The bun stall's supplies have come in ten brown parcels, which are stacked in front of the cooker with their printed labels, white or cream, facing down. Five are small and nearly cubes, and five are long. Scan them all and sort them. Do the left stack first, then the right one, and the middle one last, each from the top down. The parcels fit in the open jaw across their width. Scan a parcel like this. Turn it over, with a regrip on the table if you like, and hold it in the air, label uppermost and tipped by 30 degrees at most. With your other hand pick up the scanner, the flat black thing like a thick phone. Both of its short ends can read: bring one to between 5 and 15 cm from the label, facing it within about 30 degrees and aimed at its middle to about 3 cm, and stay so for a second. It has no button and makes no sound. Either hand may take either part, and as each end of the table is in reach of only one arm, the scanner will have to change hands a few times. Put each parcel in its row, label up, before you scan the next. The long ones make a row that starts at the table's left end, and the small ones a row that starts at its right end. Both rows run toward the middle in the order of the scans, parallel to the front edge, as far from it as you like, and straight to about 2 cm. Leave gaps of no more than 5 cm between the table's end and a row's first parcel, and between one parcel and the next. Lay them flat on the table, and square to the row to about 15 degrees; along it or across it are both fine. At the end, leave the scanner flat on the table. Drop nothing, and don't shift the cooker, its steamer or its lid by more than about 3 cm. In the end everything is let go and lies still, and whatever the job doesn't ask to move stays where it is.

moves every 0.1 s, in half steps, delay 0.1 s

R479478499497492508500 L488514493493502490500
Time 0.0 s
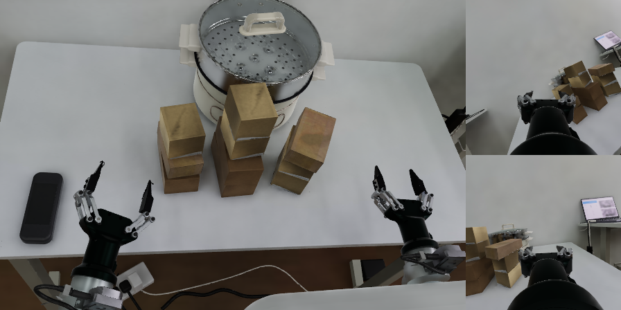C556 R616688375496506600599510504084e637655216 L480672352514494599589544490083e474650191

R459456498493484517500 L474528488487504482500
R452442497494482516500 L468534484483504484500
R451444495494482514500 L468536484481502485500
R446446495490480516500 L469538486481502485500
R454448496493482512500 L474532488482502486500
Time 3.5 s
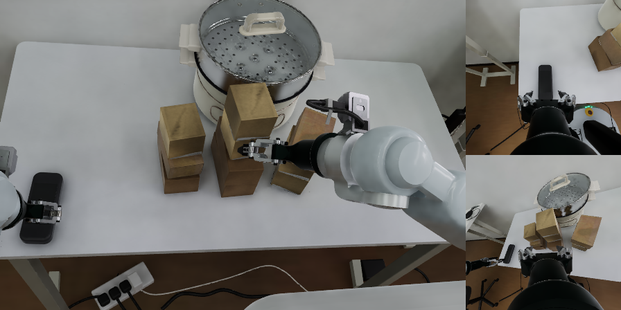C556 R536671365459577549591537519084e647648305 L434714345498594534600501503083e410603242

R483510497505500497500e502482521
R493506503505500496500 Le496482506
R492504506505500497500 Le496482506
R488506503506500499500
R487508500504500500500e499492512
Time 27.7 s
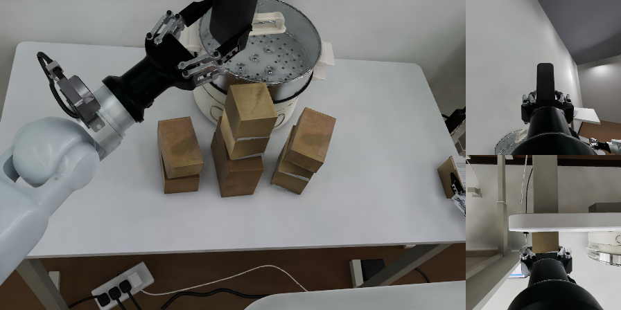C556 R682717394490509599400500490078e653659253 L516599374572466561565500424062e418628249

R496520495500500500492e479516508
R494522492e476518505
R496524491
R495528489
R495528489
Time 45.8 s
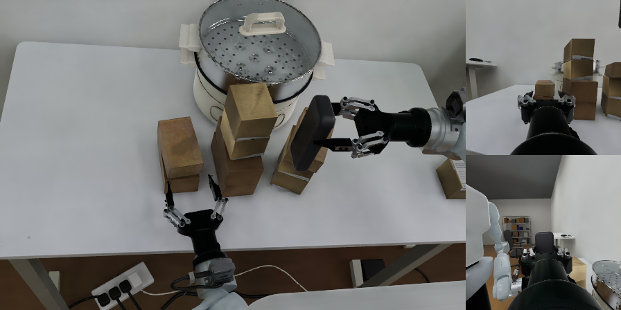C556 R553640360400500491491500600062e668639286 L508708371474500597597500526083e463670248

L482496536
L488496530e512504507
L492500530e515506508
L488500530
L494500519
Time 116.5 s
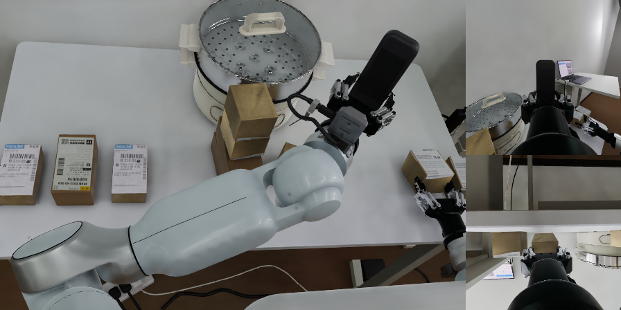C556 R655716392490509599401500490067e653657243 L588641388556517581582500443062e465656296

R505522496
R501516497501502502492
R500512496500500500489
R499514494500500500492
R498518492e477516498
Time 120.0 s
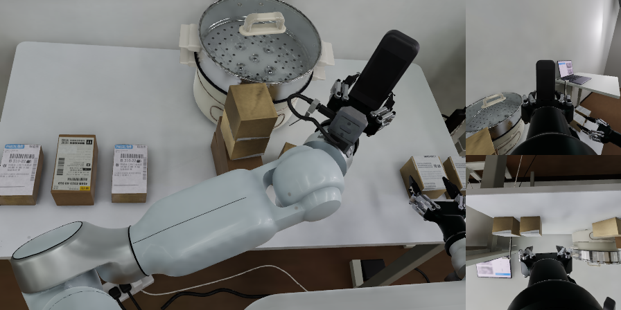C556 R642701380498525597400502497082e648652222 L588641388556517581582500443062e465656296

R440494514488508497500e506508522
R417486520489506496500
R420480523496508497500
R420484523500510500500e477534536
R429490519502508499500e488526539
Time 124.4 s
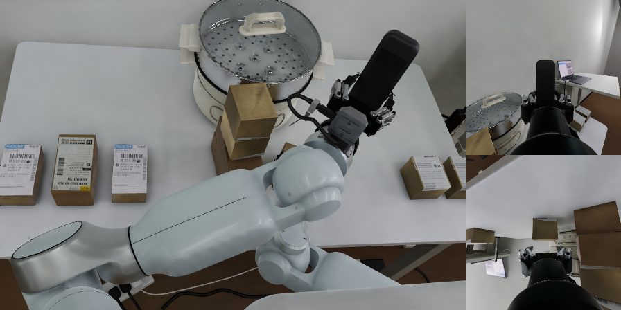C556 R572707390528528592404500529082e626672273 L588641388556517581582500443062e465656296

R495516498
R495518498
R496518497
R497516499
R496516497
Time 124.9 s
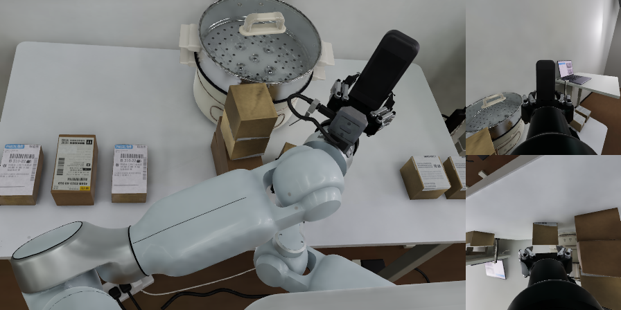C556 R572711390528528592404500529082e625672273 L588641388556517581582500443062e465656296

R496516497
R495518498
R495518498
R495516498
R497516499
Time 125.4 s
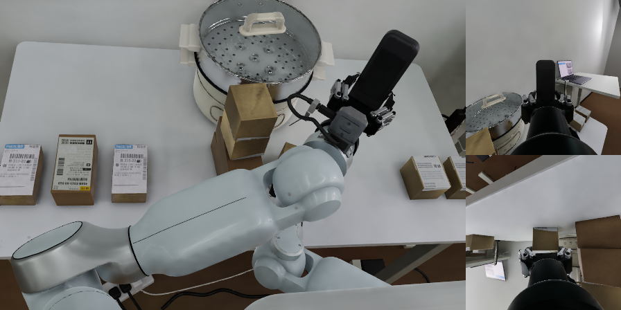C556 R572715390528528592404500529082e624672273 L588641388556517581582500443062e465656296

R497516499
R496516497
R495516498
R495516498
R495516498
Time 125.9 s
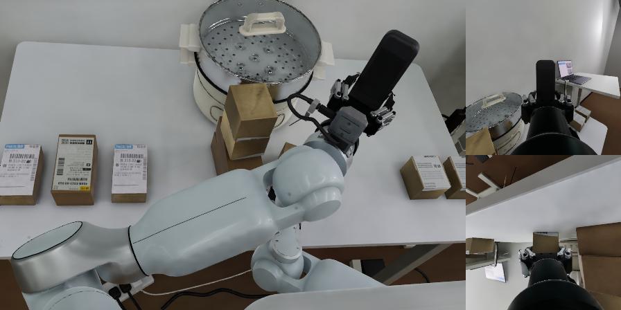C556 R572719390528528592404500529082e623673273 L588641388556517581582500443062e465656296

R495516498e495500513
R496510500e495498513
hold
hold
hold
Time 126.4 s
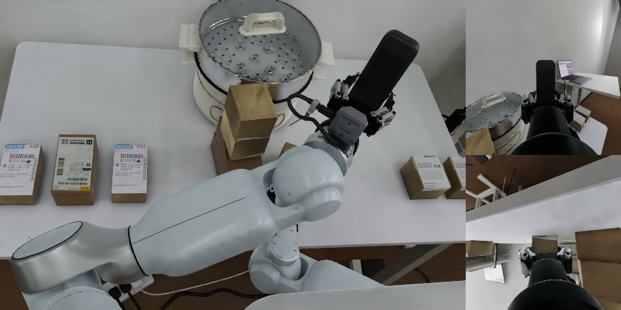C556 R571721390528528592404500529082e623673274 L588641388556517581582500443062e465656296

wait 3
R500500500500502500460 L511510513
R500500500500502500460 L523520524
R500472500503498501460 L528528531
R502444499504496503460 L528528531e516484532
R523440502509486509460 L521524525e509480531
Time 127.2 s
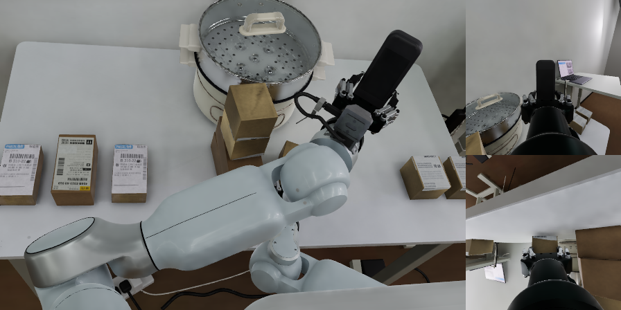C556 R571718390527528592404500529067e626672274 L592645392556517581582499443062e469656299

R543452501515476517460 L514518520
R566464499516472515490 L512516516
R568466498515472513490 L514514515
R567462501516472515490 L514514515
R564462500518472514490 L514514515e507486519
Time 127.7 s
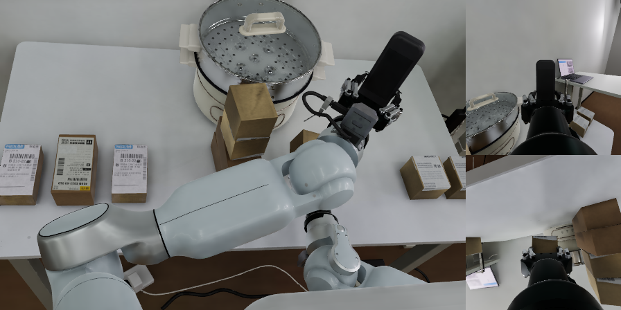C556 R579706390501517598402481505067e648662269 L596648396556517581582499443062e472654303

R562466499516476510490e573446467 L511514514e505484520
R555472500511480508490e549460463 L508512516
R546480498509484509490 L508510512
R528490498504492505490 L505506506
R522494500504494503490 L502502504
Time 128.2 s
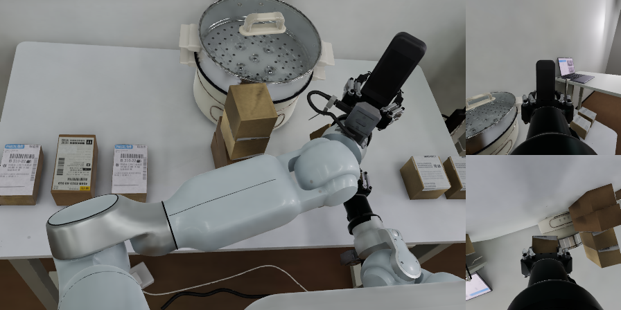C556 R589698391481505598406470483066e663651263 L599651399556517581582499443062e474652306

R515486499507490505490e500502467 Le494488512
R523490502506492504490e493508459 Le494484514
R523498498503496505490 L496502502
R512498497503496505490 L496504502
R513492500504494503490e491506473 L498504501
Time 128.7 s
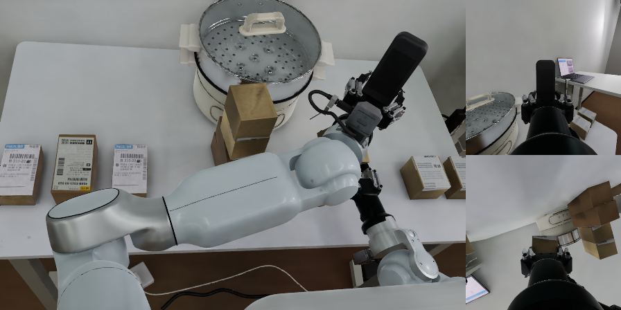C556 R593696391473499596409467475066e664650258 L599651399556517581582500443062e473650307

R516490501504494503490e488510466
R518496500
R505504497485498547490 Le493484512
R500500500472496589490e462530458 Le494484514
R503498501467498602490e448540447
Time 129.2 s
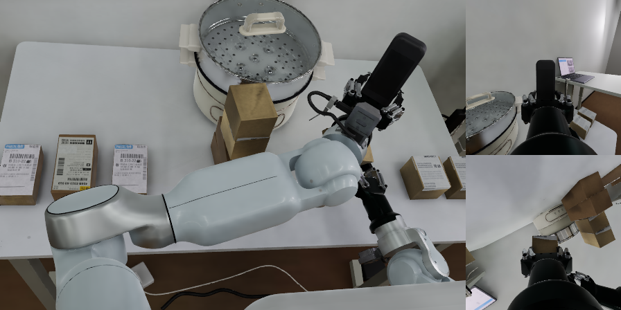C556 R595694391470497595416454472066e663651254 L599652399556517581582499443062e473649308

R508498498468502604490
R503502496469500602490
R504500500469500602490
R503498501469500602490
R503498501469500602490 Le494486512
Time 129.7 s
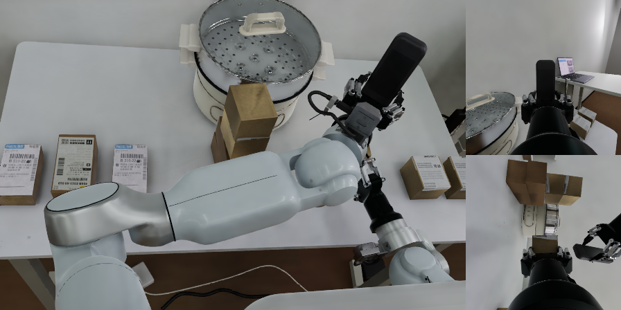C556 R595694391469497595501400498067e651659244 L599651399556517581582500443062e472648309

R504498498467498602490 Le494484512
R504500498467498602490
R503500501469500602490e456520479
R500500500469498602490e458518482
R502500499469498602490
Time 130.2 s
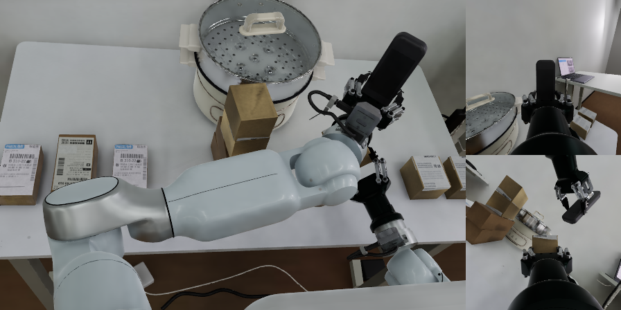C556 R595694391469497595581447525067e643663240 L599651399556517581582500443062e472647310

R502498499468498600490
R499498498483500557490
R499494498498500514490 Le497490508
R499496498 Le496492506
R500496500
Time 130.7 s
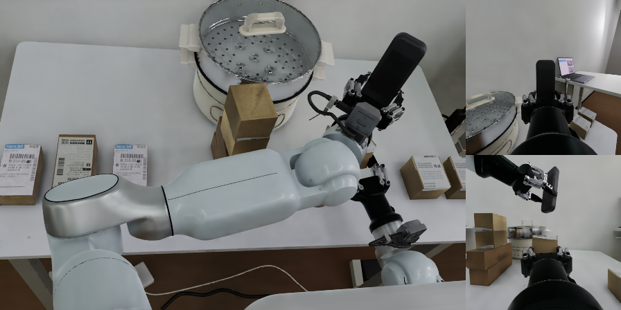C556 R595694391470497595595500530067e640664238 L599651399556517581582499443062e472646311

hold
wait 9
R568538507492512497490e513494500
R701598511479534494490e537480502
R747614505476542492490e546476502
R648564497485524492490e530484501
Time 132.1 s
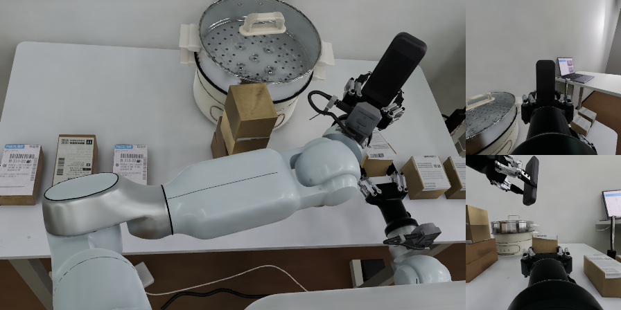C556 R618705392484504599599502516067e642663238 L599651399556517581582500443062e471646311

R535514499496504497490
hold
hold
hold
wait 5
R500524500
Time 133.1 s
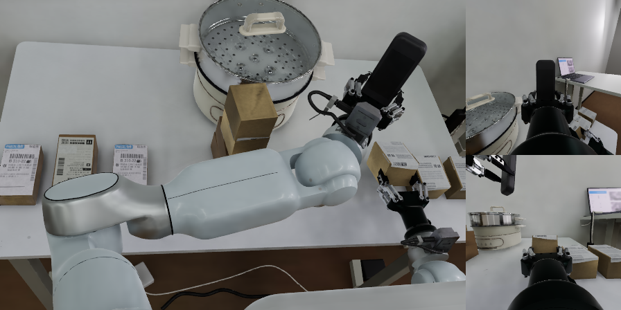C556 R629710392490508599600500510067e645661238 L599651399556517581582500443062e471646311

R500542500
R499540498
R497528495500500500514
R498524492
R497526490
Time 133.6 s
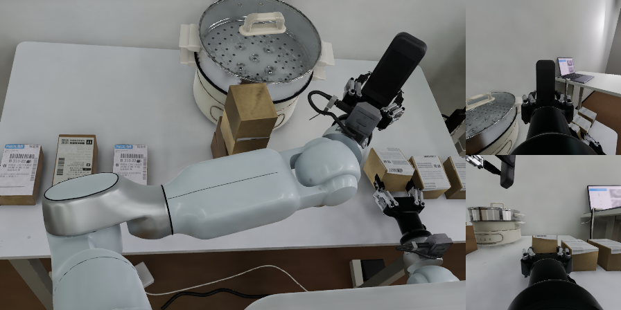C556 R630716391490508599600500510072e643663240 L599651399556517581582500443062e471646311

R497518493498500501492
R497514493498500501489e479510493
R497516490498500501492e476510492
R501520488
R500524487
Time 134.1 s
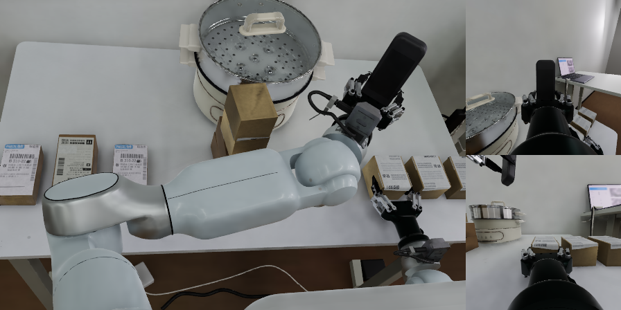C556 R630719390490508599599500510071e640665240 L599651399556517581582500443062e471646311

R501528484
R499528485
R500528487e484506494
R500528487e486506494
R501526488
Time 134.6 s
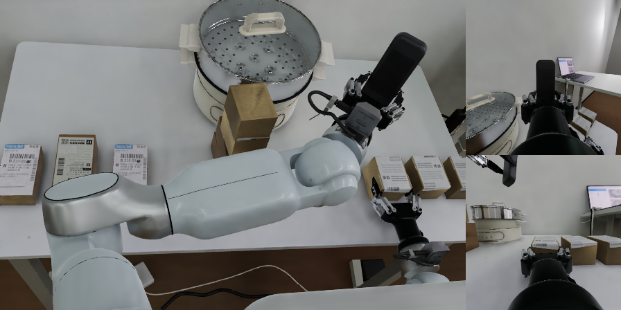C556 R630719390490506599599500510071e639665240 L599651399556517581582500443062e471646311

R499526489
R499526489
R499526489
R499526489
R499526489
R501526488496502500513 L476494496500498500490
R501526488496502500513 L454488491500494500490
R500496473496500500509 L446484489500494500490
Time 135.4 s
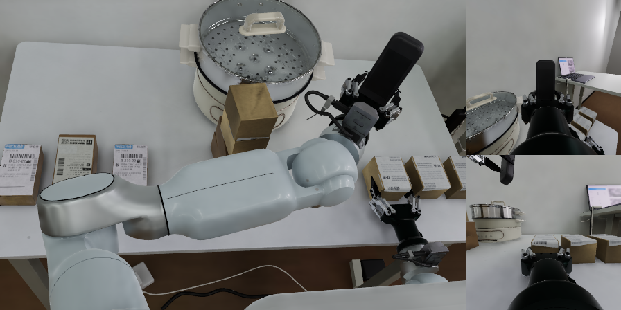C556 R630722389490507599600500510077e638665239 L596651399554517582583500445062e469645311

R500452462 L457484485500496500490
R506448466e506478448 L468488489
R508450465e504478449 L473490491499498498490
R505440464 L469490491499496498490
R503432461 L463490491
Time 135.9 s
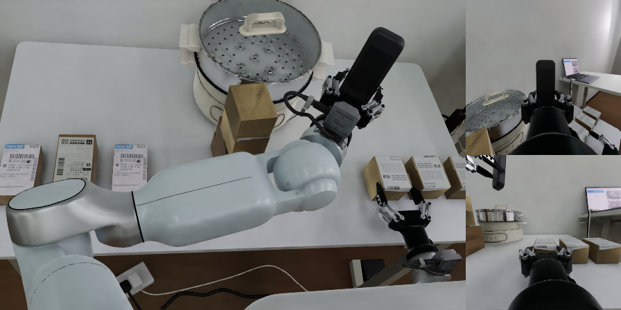C556 R630713381490509599599500510082e640661229 L586648397551518584585500448062e461645307

R491432469497500499500 L463488489500496500490
R475432476495500498500 L459488489500496500490
R470436484497498499500 L468488489502496499490
R460446495494496501500 L467490492
R448454503490498498500 L469490491499498498490
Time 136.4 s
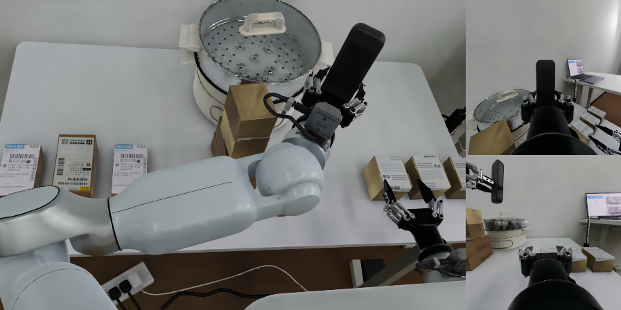C556 R626699375490514598599501510082e643654219 L576646395548517586588501452062e455644303

R435444509491496500500 L465488492499496498490
R454460507 L480492492
R459460507496498500500 L480494492500498500490
R448464507490498498500 L471492492
R433442513493496499500 L463490493500496500490
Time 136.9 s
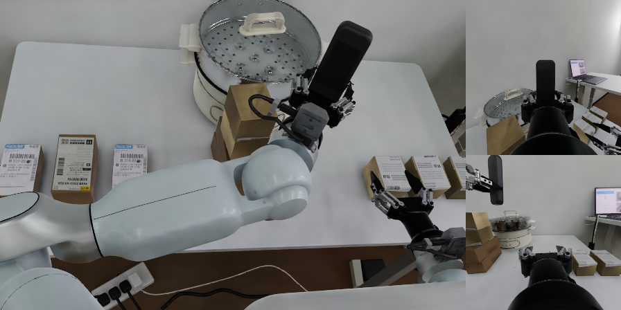C556 R614692376488525596599501512082e643653218 L568644394545517587589500454062e450643300

R457456512 L479492493
R454456511496498502500 L480494492500498500490
R446462508489498501500 L471494492500496500490
R434440514493496503500 L463492491
R455454513 L479494493
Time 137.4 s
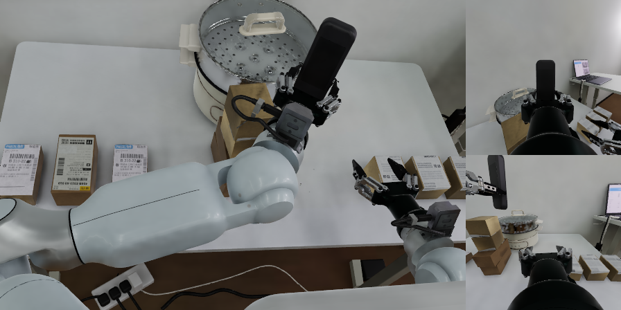C556 R600684377486535593599501514082e642656222 L561643392542517589590501457062e444641297

R455454513498498501500 L479494493499498498490
R447458510490498498500 L473494491499496498490
R435438516494498501500 L465492492
R454450516e503520552 L478494495
R454452511498496501500e513514558 L477496493500498500490
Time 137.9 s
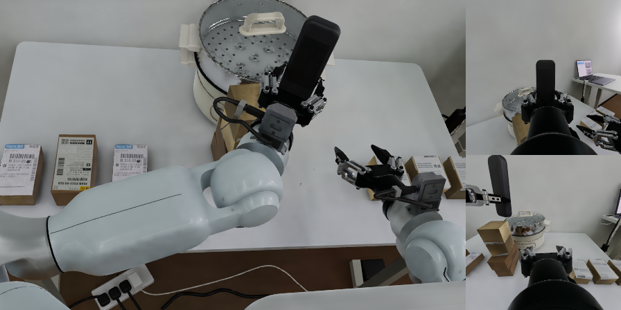C556 R589677379485542589599501516082e638663230 L554642391540518590591500459062e440640293

R447454506495494494500 L473496491500496500490
R436434511497494495500 L464496491
R453450509499494498500e579476613 L479496493502498499490
R461448508506490488500e577464614 L477498493500496500490
R453452500503492488500 L471498490
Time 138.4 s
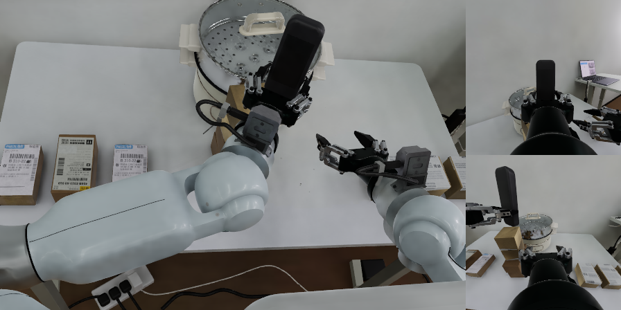C556 R577668379483548586598501519082e647663251 L547641390538517591592501462062e435638289

R440444500503488488500 L463496491500496500490
R435458503513490496500e526472599 L457498490502494499490
R430474503524492499500e514480560 L452502488499494498490
R456500497515494499500 L467502492
R458516496519496506500 L470498492500498500490
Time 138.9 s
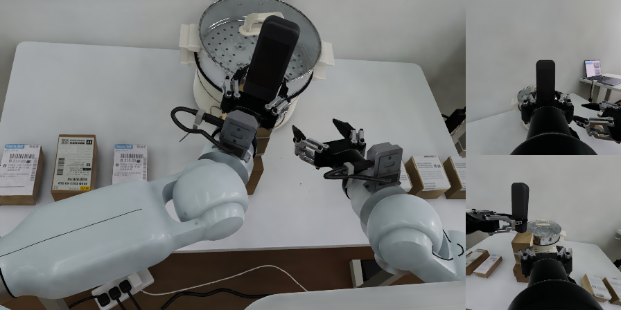C556 R561660378480542588597494525082e654657273 L536641388533518593594500467062e429634282

R448524498528498513500e496504497 L461500488502496499490
R456542488514498506500e494506496 L465504492
R466532490511498504500 L466504490500496500490
R467514496518500509500 L455504489
R463526491515498508500 L443508488500494500490
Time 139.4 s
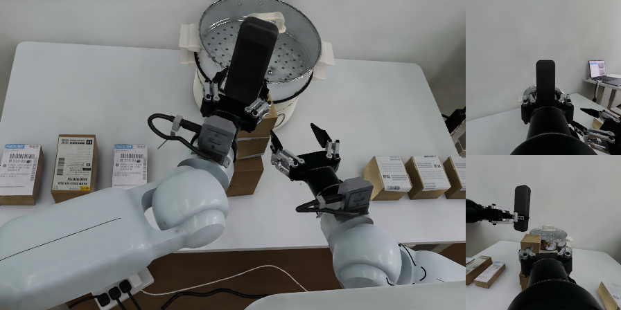C556 R553663377477525594597496525082e654658273 L528641386530517594595500469062e424631276

R461528492515498508500 L443508488500494500490e476480456
R469520495512498507500 L447508486500494500490
R476520496509498505500 L445508487500494500490
R481510498509500505500 L447508486500494500490
R480512496509500505500 L445508487498494501490
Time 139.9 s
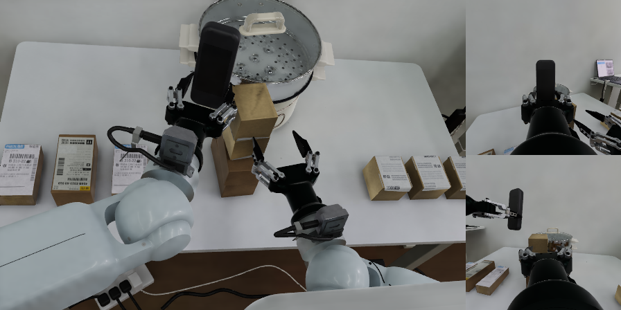C556 R545669376474510596596498526082e649661272 L512644383524517596597500475062e417623265

R479510497509498505500 L457506490
R481510498507498505500 L470504492500496500490
R481508498507500505500 L474504493
R479508499509500505500 L474504493
R486506498506500504500 L484502494
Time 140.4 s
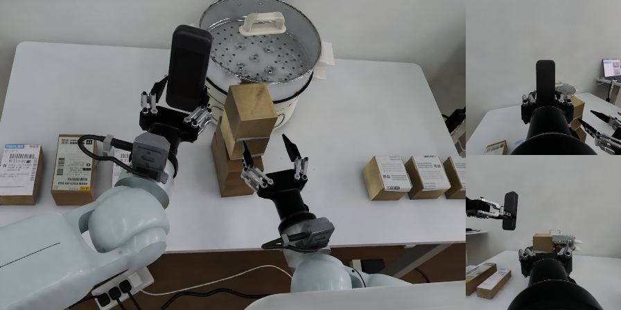C556 R540671375473502596596500527082e645664272 L502645381521517596598500479062e414616258

R496502500 L488502497500498500490
L485502496
L482502495500498500490
L490502498
L494502496
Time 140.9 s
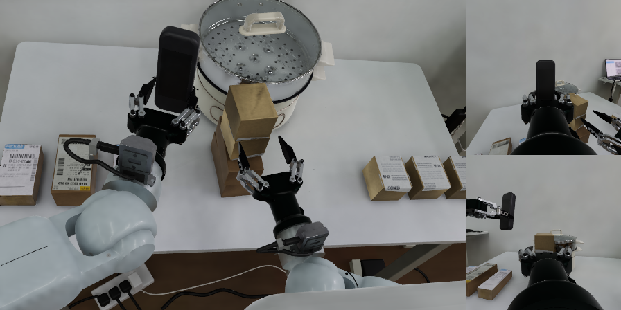C556 R539672375473500596596500527082e644665272 L498646380519517597598500480062e412613255

L489502496500498500490
L485504496
L488502497
L492502497
hold
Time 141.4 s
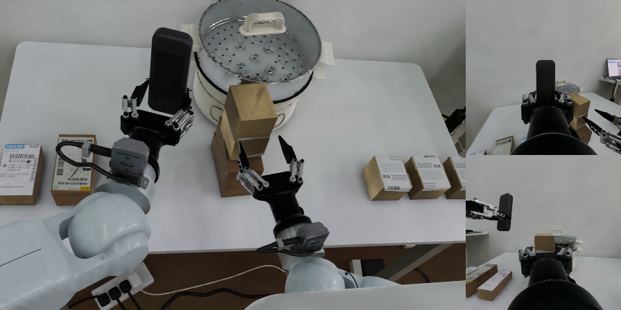C556 R539671375473500596596500527082e643665272 L495646379518517597598500481062e412611254

hold
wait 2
R493500521
R487500542500502500500
R490496534
R490496529
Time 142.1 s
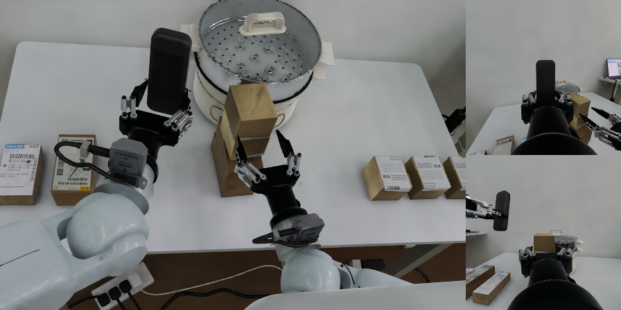C556 R538672380474500597597500526082e641665274 L495646379518517597598500481062e412611253

R488500530
R490498534
R492496520
R494498514
R494502514
